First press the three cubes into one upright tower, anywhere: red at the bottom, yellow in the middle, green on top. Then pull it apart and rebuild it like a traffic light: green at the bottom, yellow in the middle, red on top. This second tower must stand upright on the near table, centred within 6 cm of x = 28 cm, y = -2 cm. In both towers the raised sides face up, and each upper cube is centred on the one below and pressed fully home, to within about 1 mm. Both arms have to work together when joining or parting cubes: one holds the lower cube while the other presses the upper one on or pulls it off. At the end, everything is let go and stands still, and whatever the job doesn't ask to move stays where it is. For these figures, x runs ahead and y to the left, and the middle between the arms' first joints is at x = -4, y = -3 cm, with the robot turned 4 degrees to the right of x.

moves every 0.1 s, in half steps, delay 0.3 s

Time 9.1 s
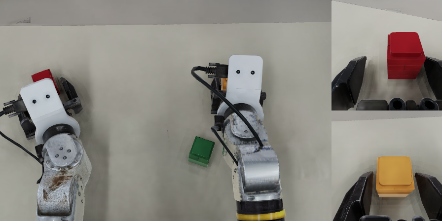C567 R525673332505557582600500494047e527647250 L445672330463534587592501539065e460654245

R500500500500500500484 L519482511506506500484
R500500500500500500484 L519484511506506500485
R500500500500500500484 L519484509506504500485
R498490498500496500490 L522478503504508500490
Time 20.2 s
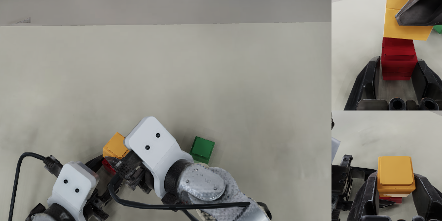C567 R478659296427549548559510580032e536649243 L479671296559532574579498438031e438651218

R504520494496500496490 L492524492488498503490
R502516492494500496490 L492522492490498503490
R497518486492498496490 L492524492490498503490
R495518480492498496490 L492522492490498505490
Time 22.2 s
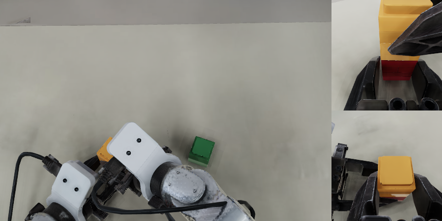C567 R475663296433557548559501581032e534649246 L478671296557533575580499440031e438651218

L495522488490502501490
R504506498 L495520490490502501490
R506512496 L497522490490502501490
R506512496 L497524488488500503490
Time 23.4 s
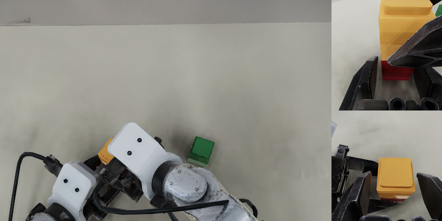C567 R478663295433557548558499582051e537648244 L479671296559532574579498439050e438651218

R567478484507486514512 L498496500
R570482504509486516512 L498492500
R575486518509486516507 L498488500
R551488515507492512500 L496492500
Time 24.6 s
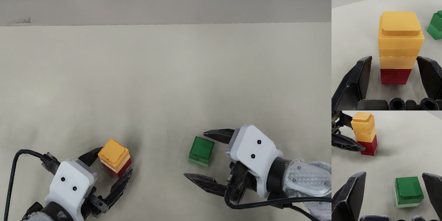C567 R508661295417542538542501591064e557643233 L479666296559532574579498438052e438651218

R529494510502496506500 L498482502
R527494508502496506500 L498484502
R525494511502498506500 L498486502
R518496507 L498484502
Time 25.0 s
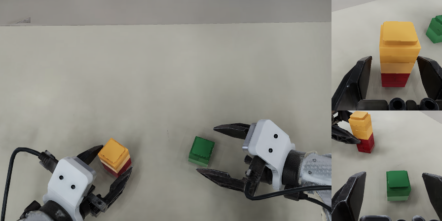C567 R512661297414538535538501593064e557642234 L479664296559532574579498438052e437651218

R512494505 L498482502
R508492504 L498484502
R508492504 L498490502
R508492504 L498494502
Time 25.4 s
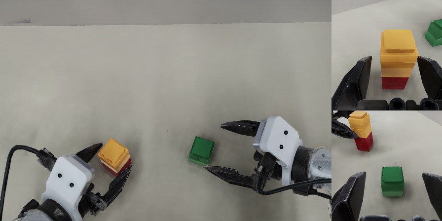C567 R514661297413537533536501593064e557642235 L479662296559532574579498438052e437651219

R508494504 L498496502
R508494504 L498496502
R508492504 L498496502
R506492502 L498496502
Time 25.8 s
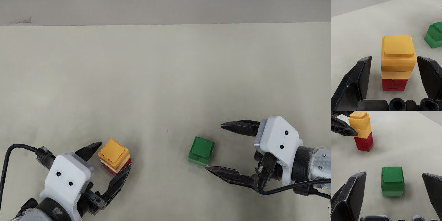C567 R514661297413537533536501593064e557642236 L479661296559532574579498438052e437651219

R506492502 L498496500
R506492504
R508494504
R508494504
R508494504
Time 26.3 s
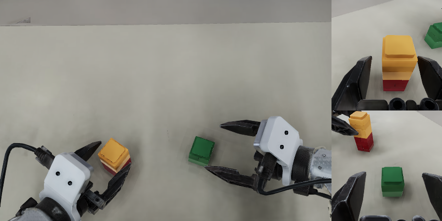C567 R514661297413536533536501593064e557642236 L479661296559532574579498438052e437650220

R508494504
R508494504
R508494504
R508494504
R506492502
R506492502
R506492504
R508494504
R508494504
R508494504
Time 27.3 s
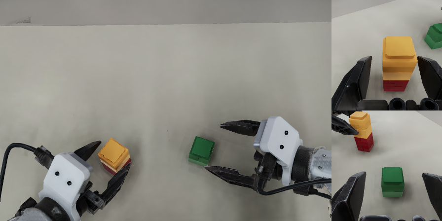C567 R514661297413536533536501593064e557642236 L479660296559532574579498438052e437650219

R508494504
R506496502
R504498500
R504498500
R496518502 L504500502500500500492
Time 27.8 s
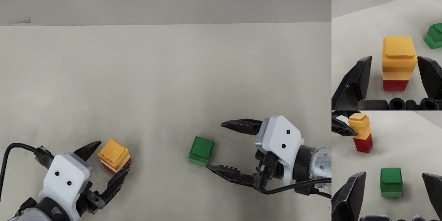C567 R514660298413536534536501593064e557642236 L479660296559532574579498438052e437650220

R486538507 L508500504500500500492
R479556509500500496500 L508500504
R477562509 L506498502
R482550507502498496480 L504498502
R488536503500498496480 L504498502
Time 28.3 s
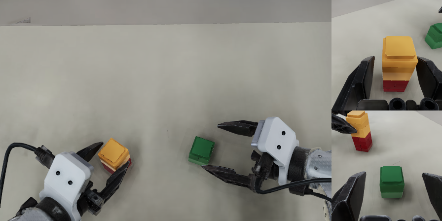C567 R512665299413535534537502593064e555643236 L479661296559532574579498439045e437651220

R496518500500500496460 L504498502502500500471
R498508498500500498470 L504498502502500500471
R498502500502500500484 L504498502502500500484
R498502498500500500484 L504498502502500500485
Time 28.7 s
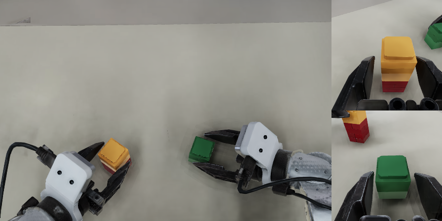C567 R509672300413536534536501593032e552645238 L479661296559533574579498439032e437651220

R498504498500500498484 L502498502502500500485
R494486496500504500490 L498516496494500502490
R488470495498506502490 L493536488486498505490
R473448490498510506490 L493534490488498505490
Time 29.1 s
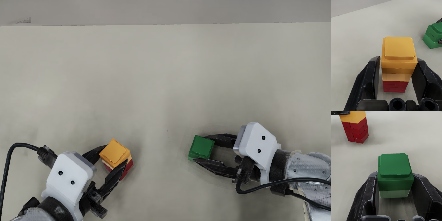C567 R509672300413536534537500593032e551645238 L480661296559532574579498438032e437651220

R463434488498514508490 L494532492488498505490
R459432484498516506490 L496528494490500505490
R453434485498516506490 L496528492490500505490
R449440481498516506490 L494528492490498505490
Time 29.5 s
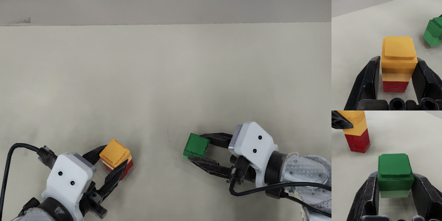C567 R505665299414534539542502591032e552646235 L480661296559532574579498438031e437651220

R445444479496514506490 L494526494490498505490
R439458484496512506490 L494526494488498505490
R439472490496510504490 L496526492488498505490
R446484493496510504490 L496526492490498505490
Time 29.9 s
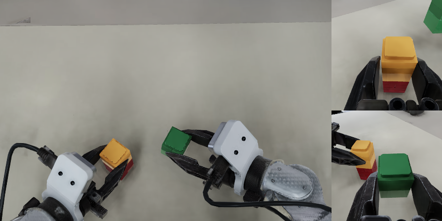C567 R496653297418531548552504586032e550647234 L480661296559532574579498438031e437651220

R456490495496508502490 L496526492490500505490
R464494496498506500490 L496524494490500505490
R470500498 L496526494490500505490
R474504500500502500490 L494526494490498505490
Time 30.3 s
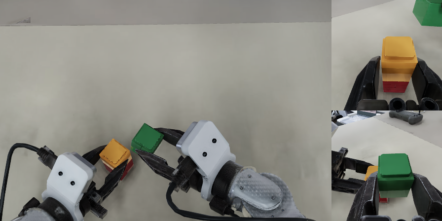C567 R487648296420528553557508582032e544649236 L480661296559532574579498439031e437651220

R478506501 L494528492490498505490
R480506501 L494526492490498505490
R480502501500502500490 L496526494490500505490
R480502501 L496526494490500505490
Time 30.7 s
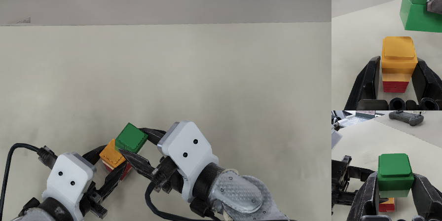C567 R482648296421528554558509581032e541650237 L480661296559532574579498438031e437651220

R482504501 L494526494490498505490
R488506499 L494526492490498505490
R492504496 L494526494490498505490
R494500496 L496526494490498505490
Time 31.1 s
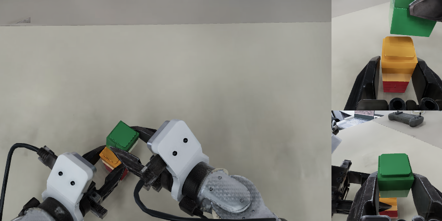C567 R480648297421528555559509580032e539651238 L480661296559532574579498438031e437651220

R496500496 L496526494490500505490
R496500496 L496526492490500505490
R496500496 L496526492490498505490
R496500496 L494526494490498505490
R496500496 L496524494490498505490
R496500496 L496524494490500505490
R496500498 L496526492490498505490
L496526492490498505490
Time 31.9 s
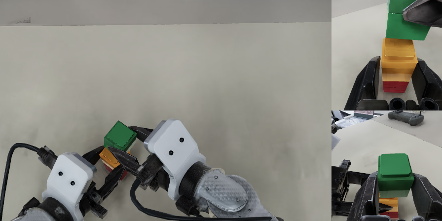C567 R479649297422528555560509580032e538651238 L480661296559532574579498438031e437651220

L494526492490498505490
L496524494490500505490
L496524494490500505490
R500508496 L496524494490498505490
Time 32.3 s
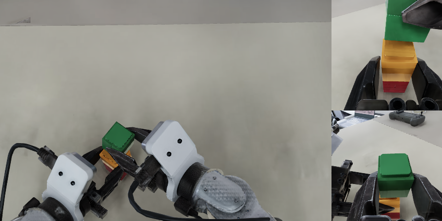C567 R479648297421528555559509580032e538651238 L480661296559532574579498438031e437651220

R499514490496498498490 L494526492490498505490
R502510492 L494526492490498505490
R504514496 L496526494490500505490
R506518496496502498490 L496524494490500505490
R502518494496500498490 L494526494490498505490
R500516494494500496490 L494526492490498505490
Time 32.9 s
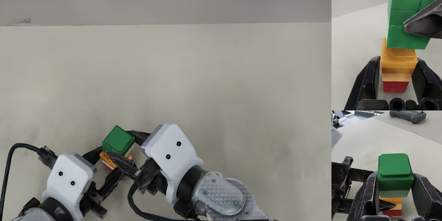C567 R479650296422530554559510580032e538651237 L480661296559532574579498438031e437651220

R495518488494498496490 L494526494490498505490
R493518484492498496490 L494524494490498505490
R491518484492498496490 L494526494490498505490
R491518486492496496490 L496526492490500505490
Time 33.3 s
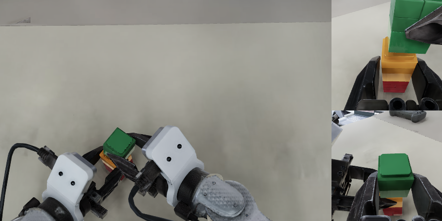C567 R479651295422530555559510580032e538651236 L480661296559532574579498438031e437651220

R492520492492498496490 L496526494490500505490
R490522497492498494490 L494524494490498505490
R494530496493494484490 L494526494490498505490
R498534492495488476490 L494526492490498505490
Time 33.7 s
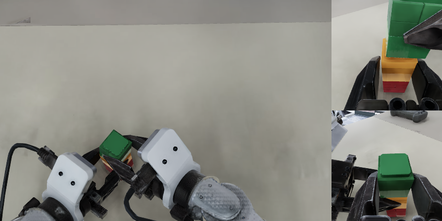C567 R477651295422530554559510580032e538651236 L480661296559532574579498438031e437651220

R504536492492488474490 L496526492490500505490
R508542492489490477490 L496526492490500505490
R512546493487502481490 L498524492490500503490
R518548493485514485490 L498526492490500503490
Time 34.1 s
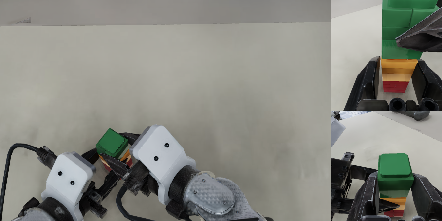C567 R476651296422535552557503582032e538650239 L479661296558532575579498439031e437651220

R520550495485516485490 L498526492490500505490
R520554493483508485490 L498526492490500505490
R522558493481502483490 L498526492488500505490
R523562491479500483490 L498524492490500503490
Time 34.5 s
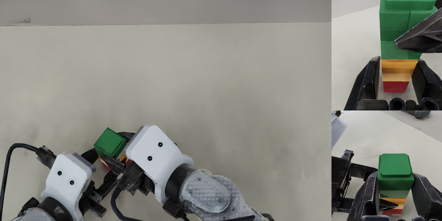C567 R476652296425537554559501581032e538650241 L479661296558532575579499439031e437651220

R525564490479500483490 L498526492490500503490
R527570490475504483490 L498524492490500503490
R529576488473506482490 L498526492488500503490
R500500500500500500490 L498526492488500503490
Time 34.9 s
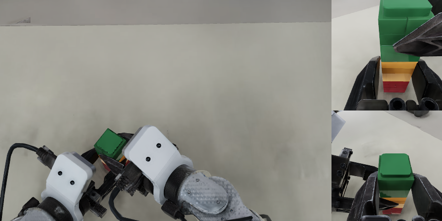C567 R476652296424538553557500582032e538650241 L479661297558532575580499439031e437651220

R500500500 L498524492490500503490
R504508500 L497526490490500505490
R506512498 L498526492490500505490
R508522498492500494490 L498524492490500503490
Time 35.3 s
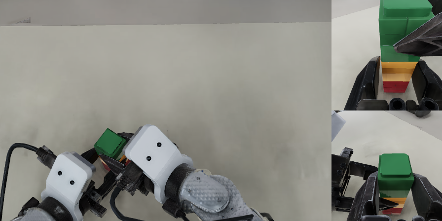C567 R476652296424538553557500582032e538650241 L479661297558532575580499440032e437651220

R510530497490500493490 L498524492490500503490
R512538495488500493490 L498524492490500503490
R516544495483500491490 L500524492490502503490
R518548495481500489490 L499526490488502503490
R518548495481500487490 L499526490488502503490
R522556495481504485490 L499526490488502503490
R526562492479508483490 L499526490488502503490
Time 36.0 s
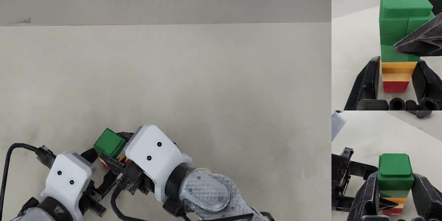C567 R476652296423537551555500583032e538650241 L479661297557532576580499440032e437651220

R527568490477510483490 L499526490488502505490
R529574488475512481490 L497526490488502505490
R531580488473514480490 L497528488488502505490
R531582486473512478490 L497526488490502503490
